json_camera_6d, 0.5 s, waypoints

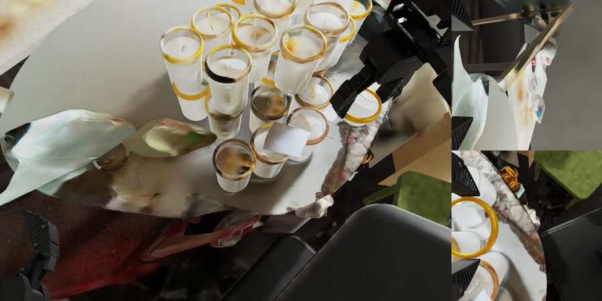R 258 -86 622, 0 41 91, -93 35 -15, 86. L -368 121 507, -56 -61 56, 82 -52 24, 108. Camera 686, 0 -40 -92
{"right": {"position": [0.258, -0.086, 0.622], "rotation": [0.378, 0.845, -0.379, -0.926, 0.346, -0.152], "gripper": 0.086}, "left": {"position": [-0.368, 0.121, 0.507], "rotation": [-0.144, -0.592, -0.793, 0.818, -0.522, 0.241], "gripper": 0.108}}

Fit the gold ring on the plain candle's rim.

{"right": {"position": [0.285, -0.120, 0.642], "rotation": [0.375, 0.875, -0.307, -0.927, 0.345, -0.150], "gripper": 0.075}, "left": {"position": [-0.368, 0.121, 0.507], "rotation": [-0.144, -0.592, -0.793, 0.818, -0.522, 0.241], "gripper": 0.108}}
